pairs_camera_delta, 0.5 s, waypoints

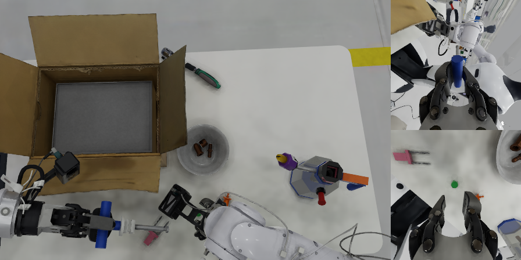R 20 210 873, -23 9 97, 56 -80 20, 36. L -154 168 630, 96 15 25, 29 -39 -87, 19. Camera 970, 0 -25 -97

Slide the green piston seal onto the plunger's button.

R: position x=-11 y=+2 z=+39 rotation rx=+0.2 ry=-0.1 rz=-0.2 grip=-6 | L: position x=+0 y=+0 z=+0 grip=-19
